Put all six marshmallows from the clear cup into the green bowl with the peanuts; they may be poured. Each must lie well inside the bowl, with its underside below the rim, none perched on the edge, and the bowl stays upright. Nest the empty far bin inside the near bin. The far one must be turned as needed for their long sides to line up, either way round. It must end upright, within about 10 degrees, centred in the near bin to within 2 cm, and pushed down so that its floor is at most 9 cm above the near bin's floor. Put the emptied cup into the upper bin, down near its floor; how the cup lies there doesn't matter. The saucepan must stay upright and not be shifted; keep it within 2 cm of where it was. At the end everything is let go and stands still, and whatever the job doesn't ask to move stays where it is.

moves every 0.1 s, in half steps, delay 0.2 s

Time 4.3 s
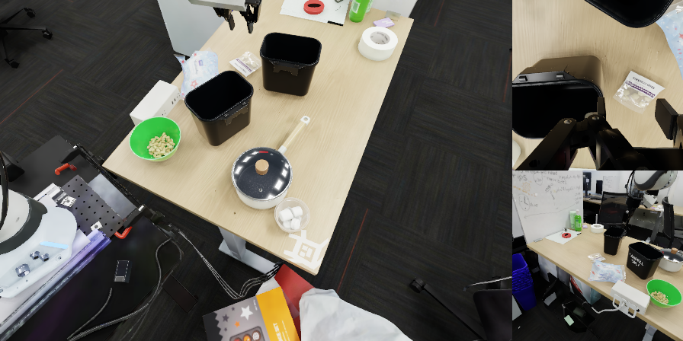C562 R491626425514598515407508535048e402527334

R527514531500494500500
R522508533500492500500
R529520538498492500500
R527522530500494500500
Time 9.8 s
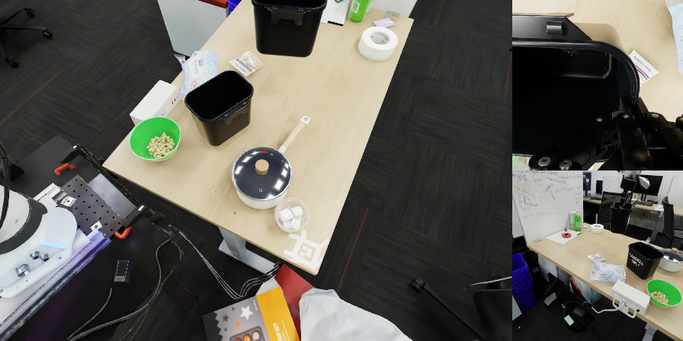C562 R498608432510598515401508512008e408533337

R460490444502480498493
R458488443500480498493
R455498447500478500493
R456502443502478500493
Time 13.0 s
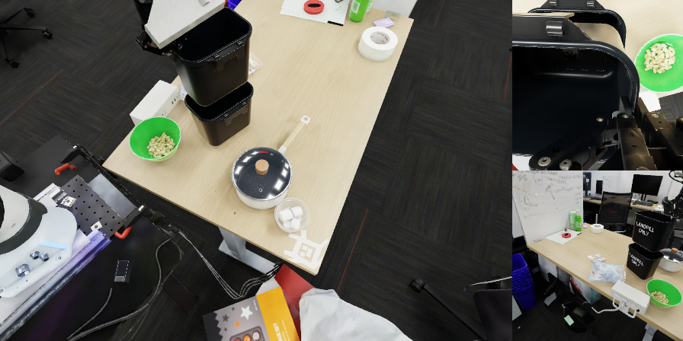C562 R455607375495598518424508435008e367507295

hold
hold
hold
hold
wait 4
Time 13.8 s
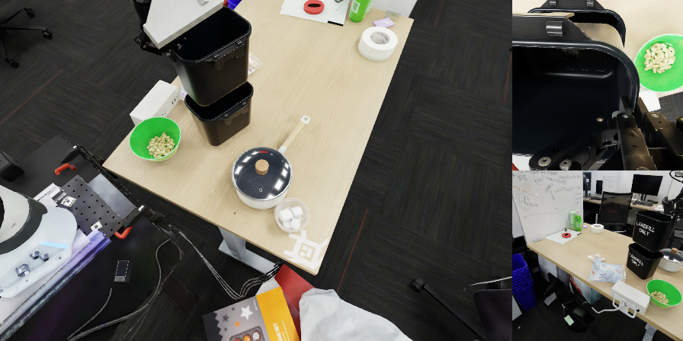C562 R455607375495598518424508435008e366507295

hold
R500516500
R500534500
R500558502
R501570504
R501554504
R504552503
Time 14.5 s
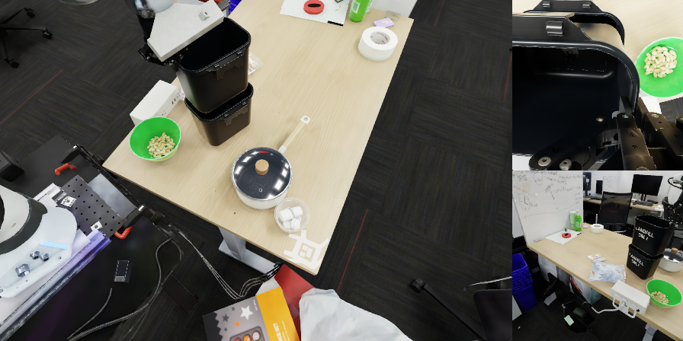C562 R455615375495598518424508435008e368507296

R502552502
R502560502
R501536504
R501522504
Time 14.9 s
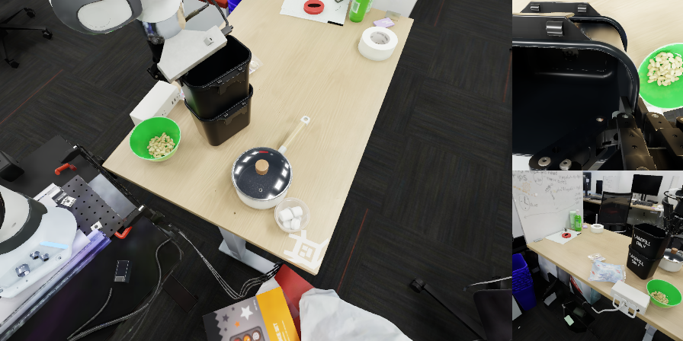C562 R455627375495598518424508435008e373507300

R500524502
R502532500
R502528502
R502518502
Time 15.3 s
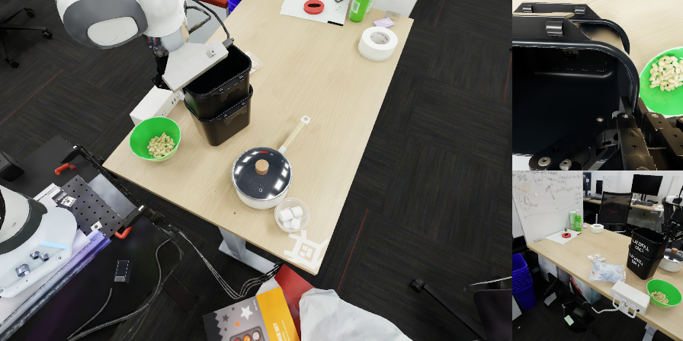C562 R455633375495598518424508435008e376508302

R500512502
R502514502
R502514502
R502516502
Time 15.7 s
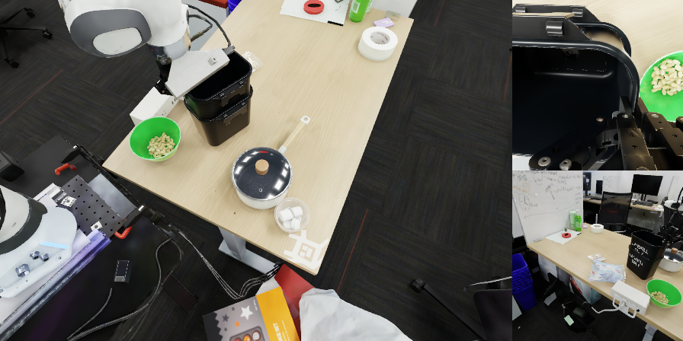C562 R455636375495598518424508435008e378508304

R500516502
R500510502
R500504502
hold
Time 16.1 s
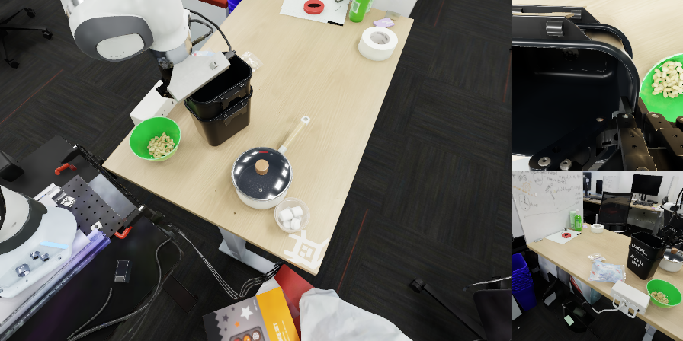C562 R455639375495598518424508435008e379508305

hold
hold
hold
R500502502500500500516
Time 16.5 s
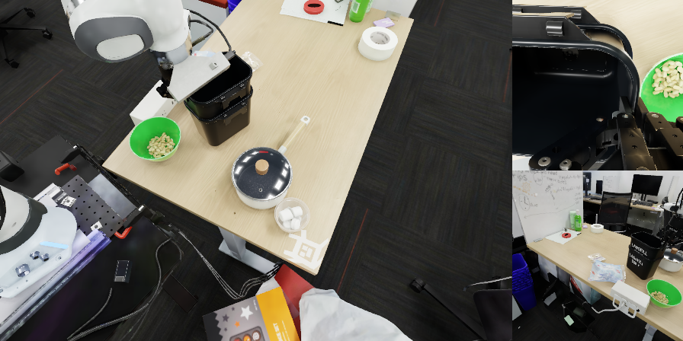C562 R455639375495598518424509435008e379508305

R500502502500500500516
R500502500500500500515
R502500500500500500506
hold
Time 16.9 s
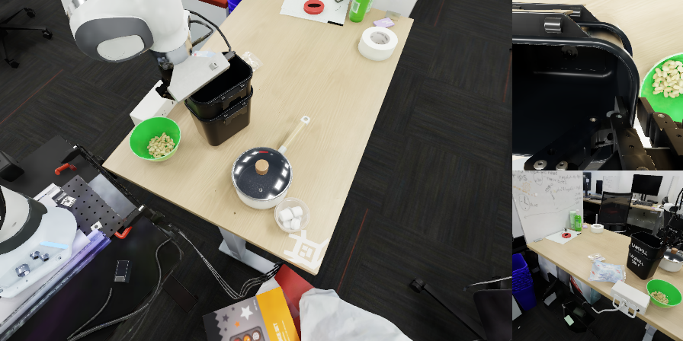C562 R455639375495598518424508435020e379508305

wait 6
R500480498
R500462498
R499426496
R499404494
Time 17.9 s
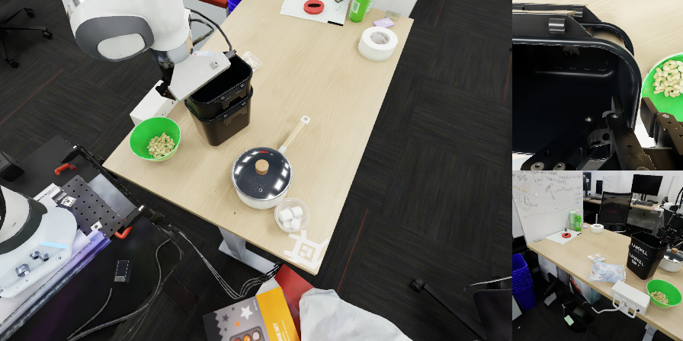C562 R455637375495598519424509435023e378508304

R516418470502504500500
R532448451502506500500
R542490437502508500500
R539500444504508501500
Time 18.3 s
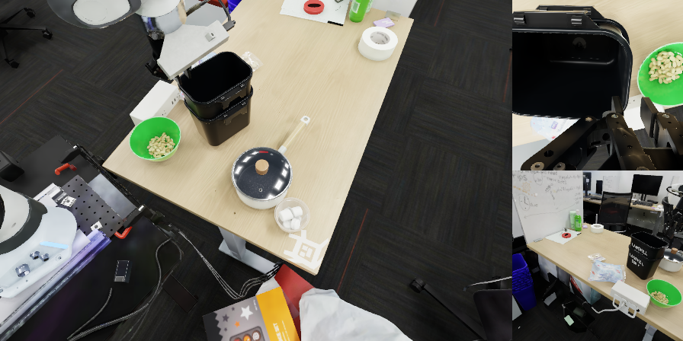C562 R458620372496598520423509437023e371507298

R537504446504506499500
R523504466
R522504468504504501500
R530504459504508501500
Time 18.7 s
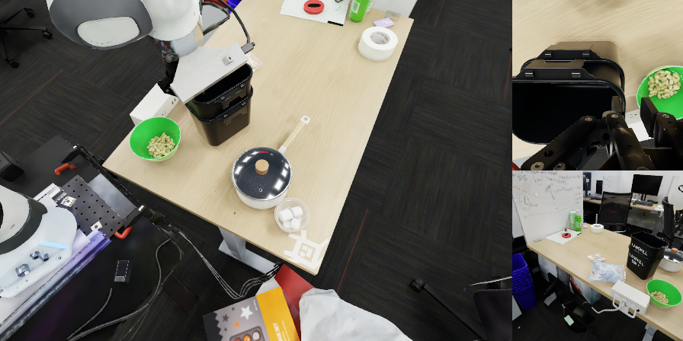C562 R466620360497597522420511441023e371507295

R546504438504508501500
R527502462
R524502472504504501500
R532504459504506499500
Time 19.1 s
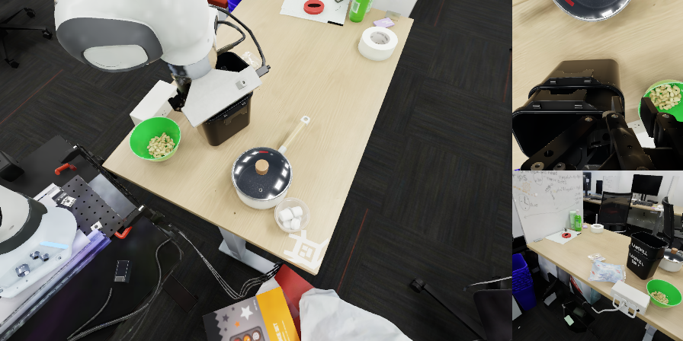C562 R473620350497597525417512445023e373507295

R544506437506508499500
R527504462
R524502470502504500500
R532502461502506500500
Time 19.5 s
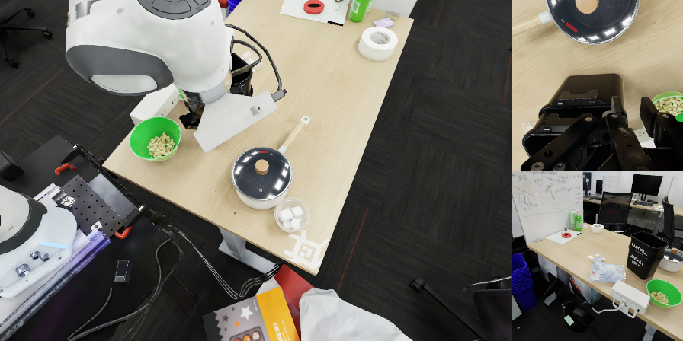C562 R480621341499596528415514449023e376507294

R544504439504508501500
R527504462504504501500
R526502470504504501500
R532502461504506501500
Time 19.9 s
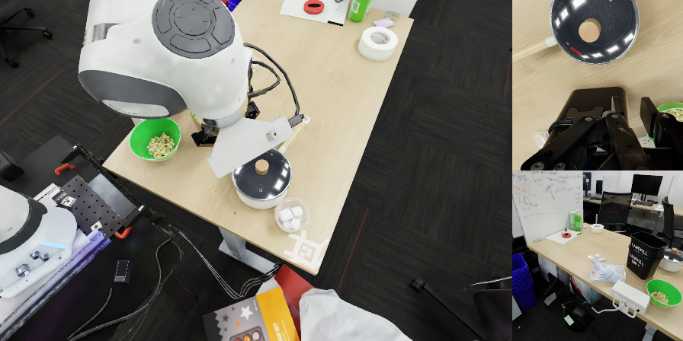C562 R486622331500595530413514453023e380508295

R544504437506508501500
R527504462
R526504470502504500500
R532504461502506498500
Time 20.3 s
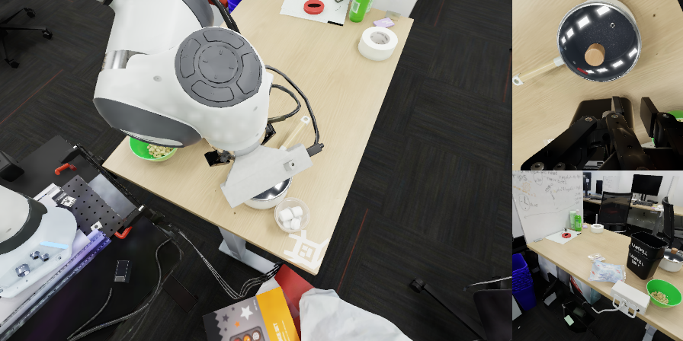C562 R493623322501594533411515458023e385509295

R544508439504508499500
R541516443506508501500
R539522454506508501500
R531520465504506501500
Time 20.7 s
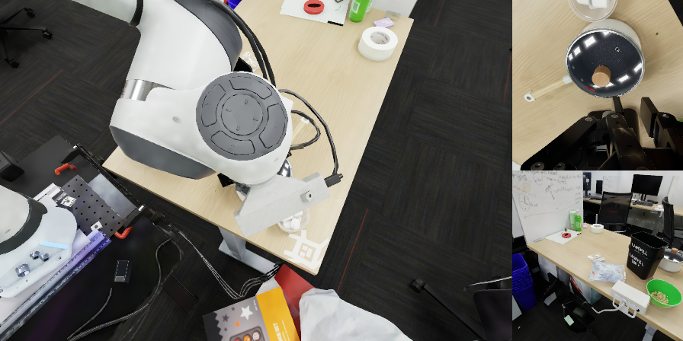C562 R500624312503594535409517463023e391510295

R527530466506508501500
R529538467506510499500
R521536473504506499500
R516542483502504500500
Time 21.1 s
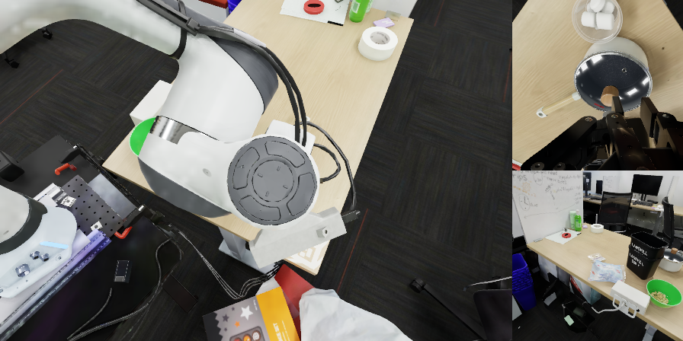C562 R507630304504592538407517469023e399513296

R514548490504508501500
R513550486504506499500
R510556492504506499500
R507552503504506499500
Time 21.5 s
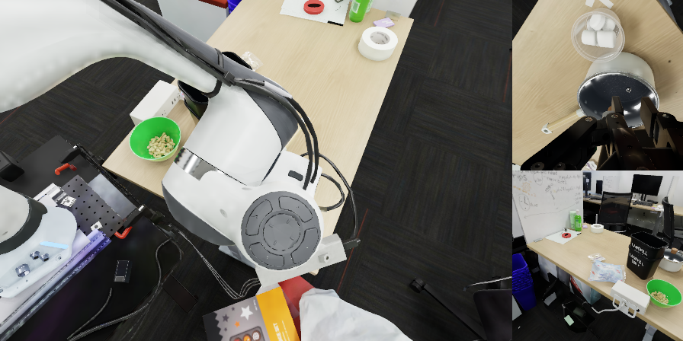C562 R510640299506591540405518474023e406517297

R504564501502506498500
R502566500502506500500
R501552506502506498500
R501542506
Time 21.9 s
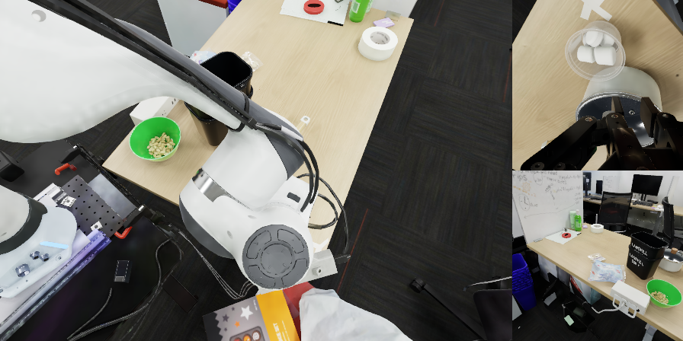C562 R511652299508590542404518478023e414522298

R500536502502504498500
R500526502
R502516500
R502514502
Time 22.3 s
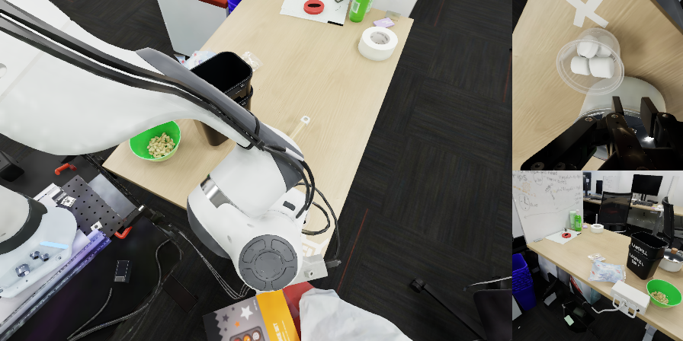C562 R510661300509590544404519481023e418526299

R502516502500502500500e507506487
R500516500e509506485
R500514498
R500512500500502500500
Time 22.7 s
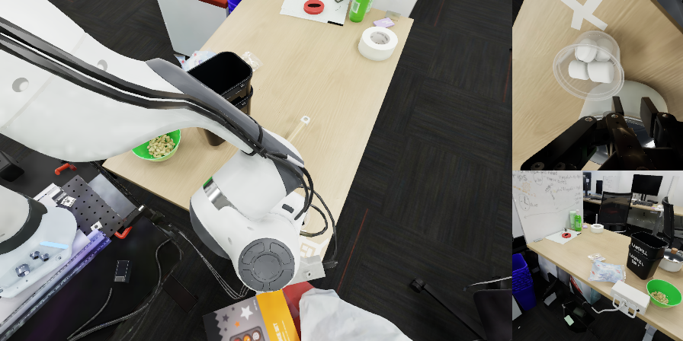C562 R511665300510589544403519482023e420527298

R502514502
R502510500
hold
hold
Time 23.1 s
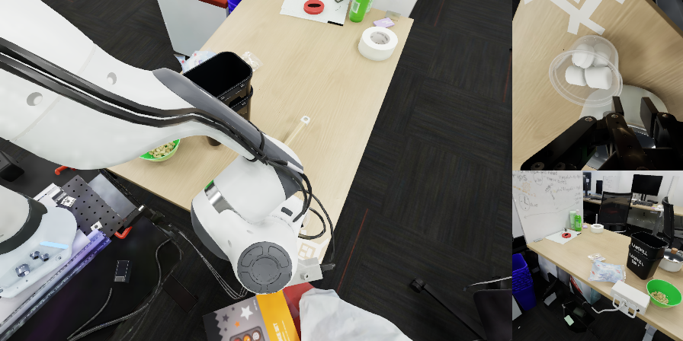C562 R510667300510589544403519483023e421528297

hold
hold
R501514504500496500500
R502528509500490500500
R506544511500488500500
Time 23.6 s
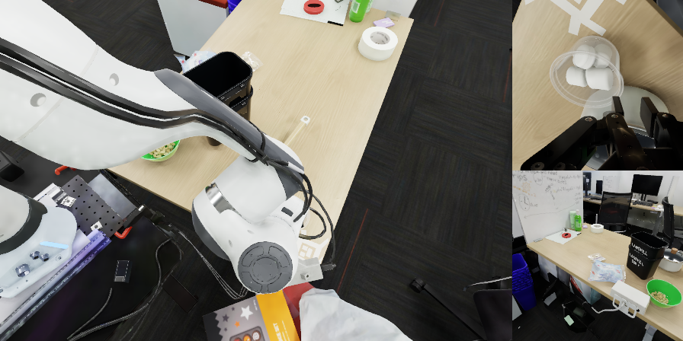C562 R511668300510589544403519483023e422529297

R510546514502490500500
R507538516
R505530515e517518483
R504522513e510510479
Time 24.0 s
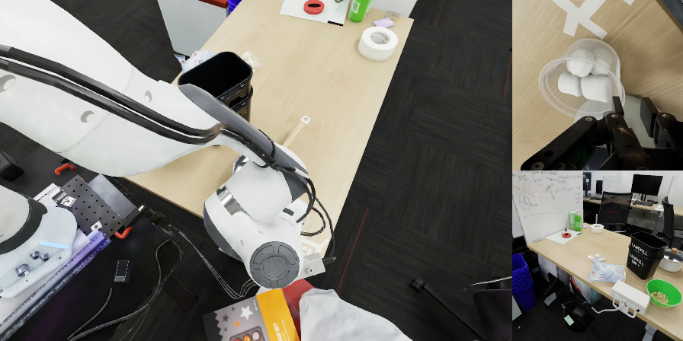C562 R511676303506589545405519476023e427534297

R503518507
R500510502500498502477
R502504502498498500477
R502500500498500500480
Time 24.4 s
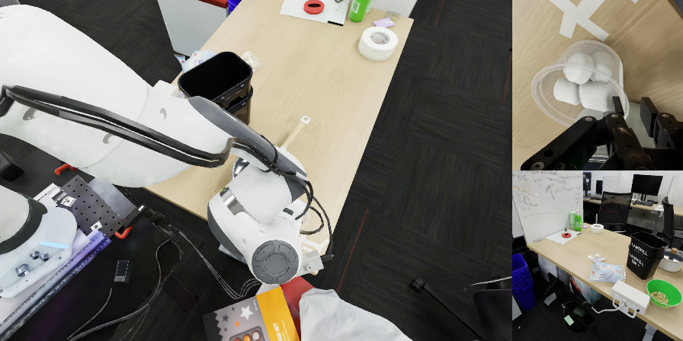C562 R512681305506589546405519476022e429537295

R498500498500500500490
R498500500500500500492
R498500500500500500492
R498500500500500502492
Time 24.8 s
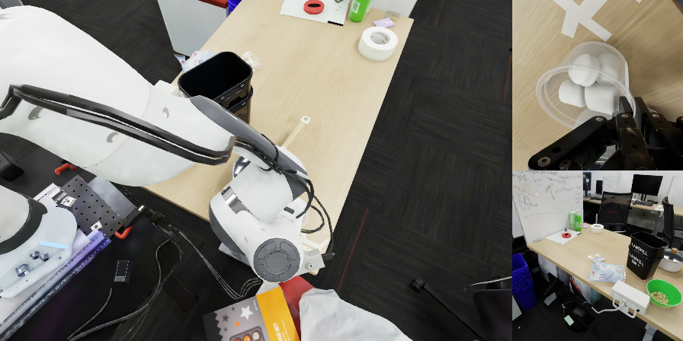C562 R512681306506589546405519476008e430537295

hold
hold
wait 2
R501490496
R503480493
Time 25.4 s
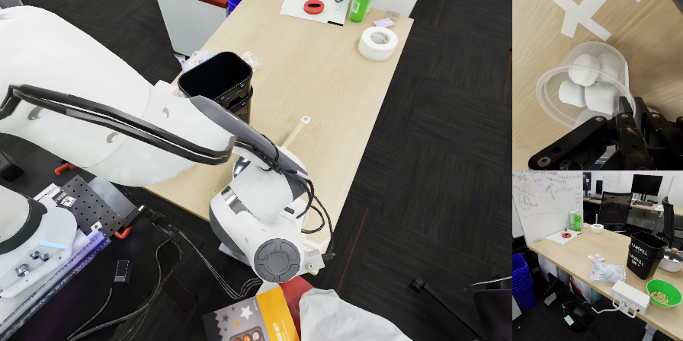C562 R512681306506589546405519476008e429537295

R508452487
R511430484e469464480
R508408487e455454479
R502400490
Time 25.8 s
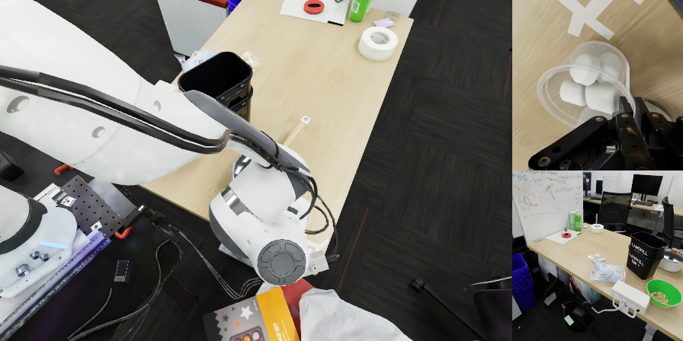C562 R513675304506589545405519475008e427534294

R494398501
R488402508
R468424518499504504493
R454440526499508506493
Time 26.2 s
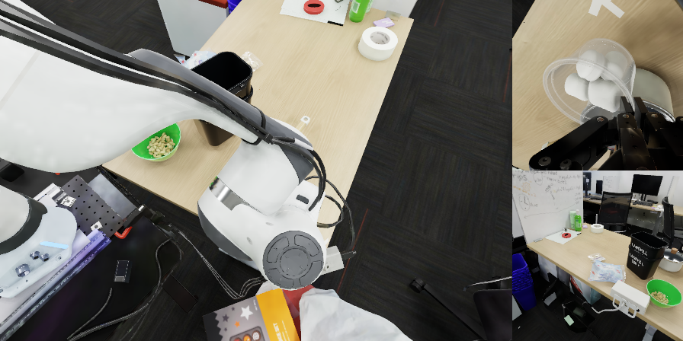C562 R514654302506589546405519476007e417525292

R442468536499508506493
R442482540499508506493
R442492536497510506493
R447492535497510506493
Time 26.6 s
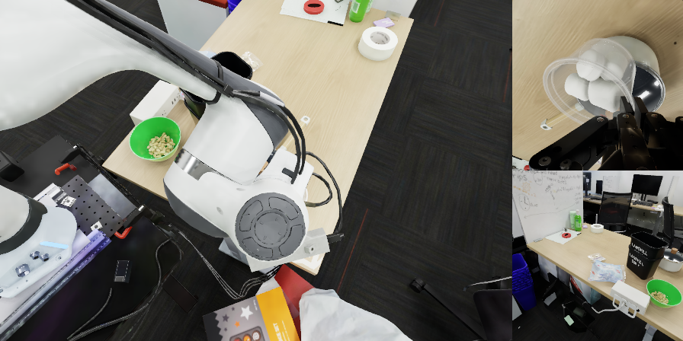C562 R505643309504589545403514480007e405517294

R442490538499508506493
R440494537499508506493
R465496522500506502493
R465496526499508504493
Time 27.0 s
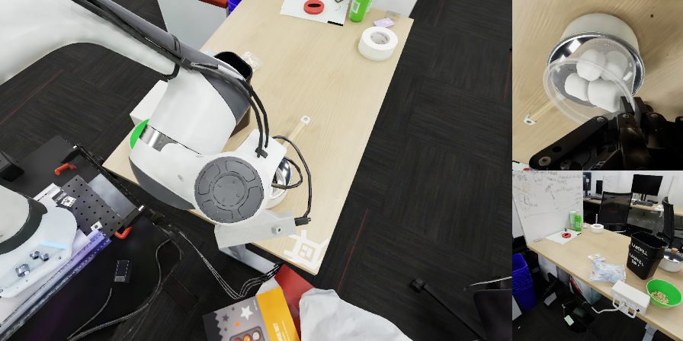C562 R493642317502590544401509487007e397513295

R455496534500512508493
R444496540499510508493
R447492541499514508493
R448496539500518510493
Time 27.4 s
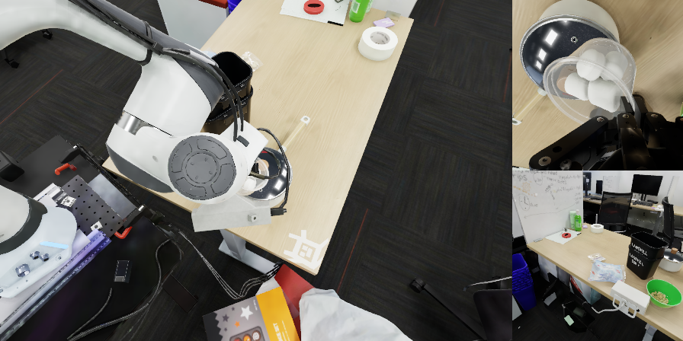C562 R484642323500590544400503493007e390510296

R462498529500512508493
R462498529498514510493
R459500533499522516493
R454502540499524518493
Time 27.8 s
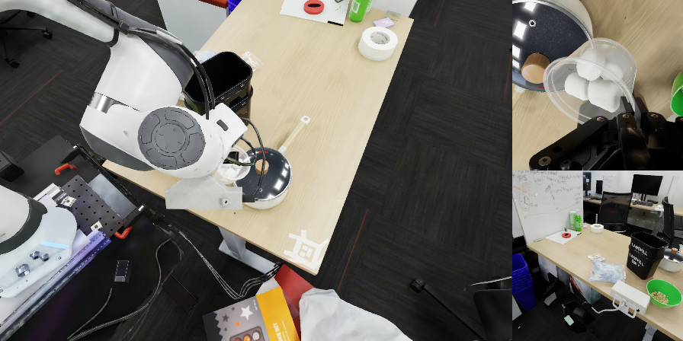C562 R474641330498590543400496504007e383508296

R462502538498526520493
R472504531498528520493
R471504533498528522493
R471506533498528522493
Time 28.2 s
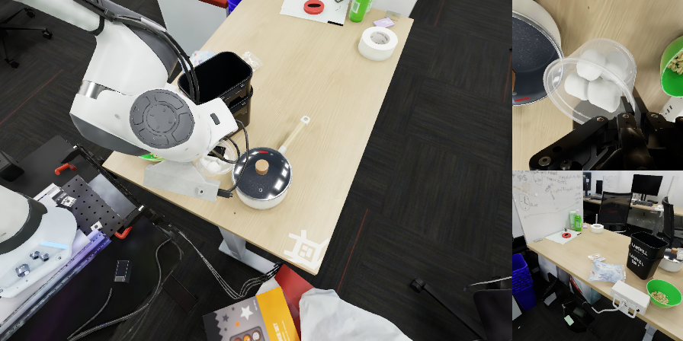C562 R465642338492590543405481523007e380508297

R471506533500528522493
R474506532500528520493
R473506534498528520493
R471506533498528522493
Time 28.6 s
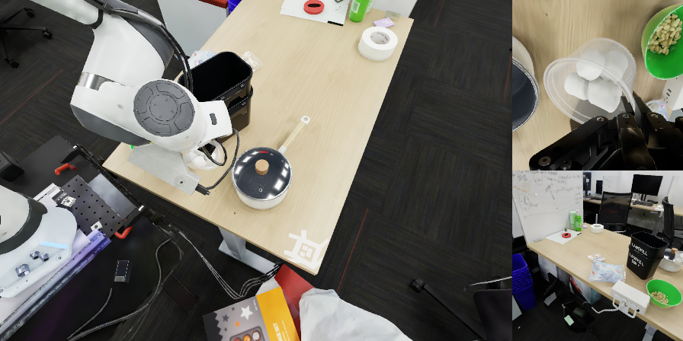C562 R459643344486588545417465543007e380508298

R471506533500528522493
R474506532500530522493
R473506534498528522493
R471506535498528522493
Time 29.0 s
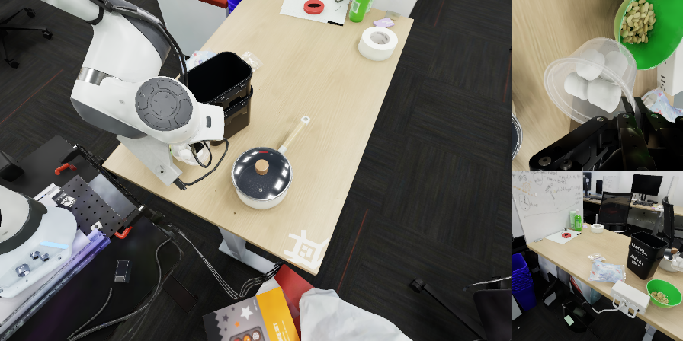C562 R453645351481586547435453560007e380508299

R473506534500528522493
R472506531500528520493
R471506533500528520493
R471506533498528520493
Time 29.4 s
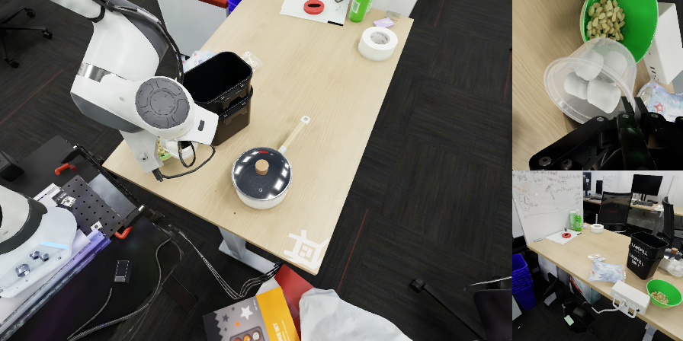C562 R447646358477583551459445572007e381508301

R473508534498528522493
R475508534498530522493
R473508534500530522493
R472506531498528520493
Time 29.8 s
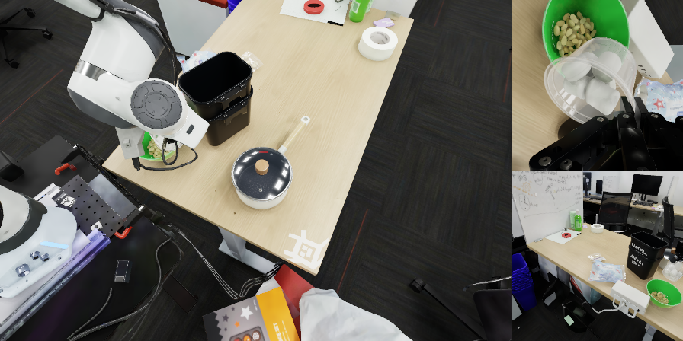C562 R440647365474580555485441579007e381508302

R472506531498528520493
R473508534498528520493
R473508534500528522493
R476508532500528522493
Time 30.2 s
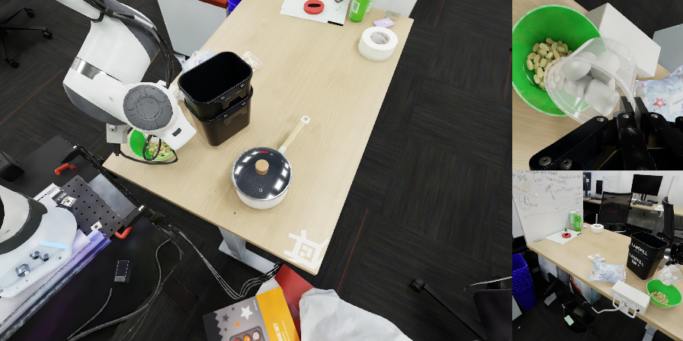C562 R434648372474576560513442580007e381509304

R478506528499526518493
R484504519498516510493
R485504515499514508493
R489502514500514510493
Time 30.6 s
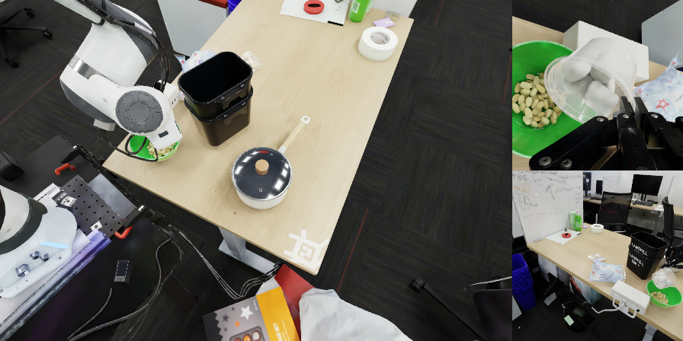C562 R429650378474572564536446576007e382509306

R488504512500512508493
R492502513499510508493
R492502511499510506493
R492502511499510506493
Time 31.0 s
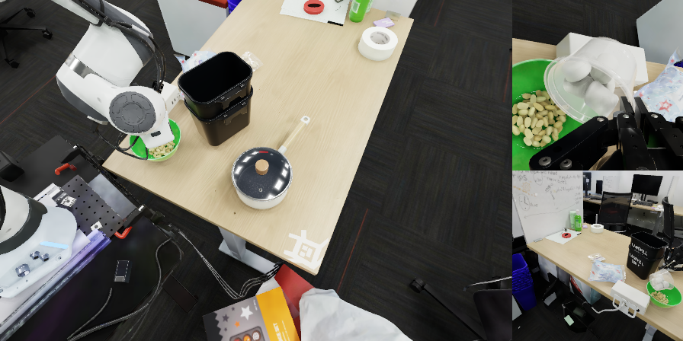C562 R427650380475571566547449572007e382509306

R490504510501510506493
R493504507499506504493
R497502504
hold
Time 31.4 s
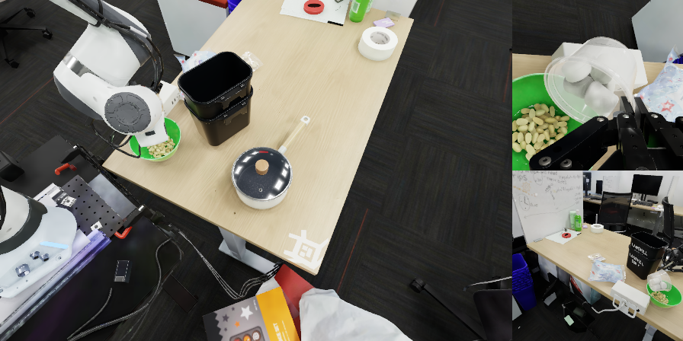C562 R425651383475570567554452569007e382509307

hold
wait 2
R502502498507502503493
R503504496513502507493
R504512491524500511493
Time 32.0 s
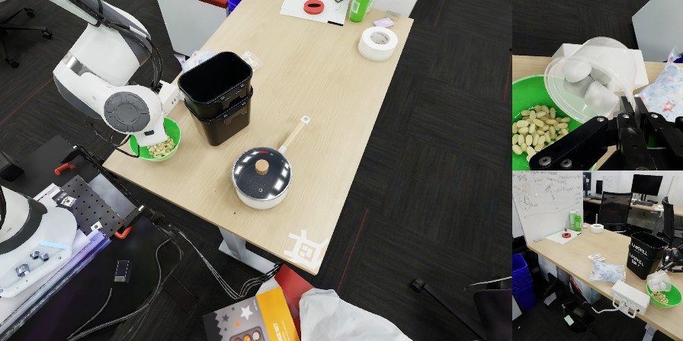C562 R424651383476569568555452569007e383510307

R504516489532498516494
R506516489534500517494
R508516489532500516494
R504508491530498514494
